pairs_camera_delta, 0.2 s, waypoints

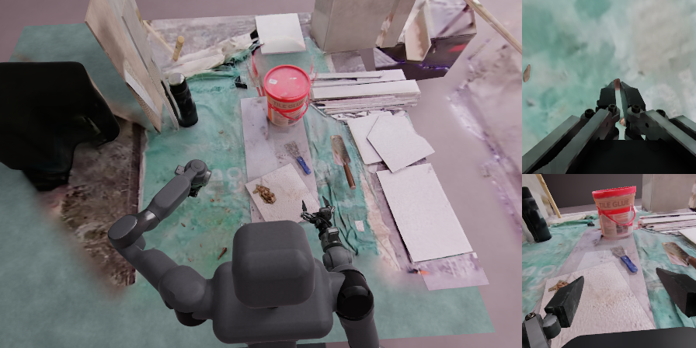R 223 107 1347, -19 -70 69, 98 -19 8, 88. L -320 101 1513, -22 38 90, 33 -84 43, 8. Camera 1442, -2 -47 -88

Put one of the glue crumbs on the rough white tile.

L: position x=+65 y=+10 z=-8 rotation rx=-0.2 ry=+2.0 rz=+3.8 grip=-8
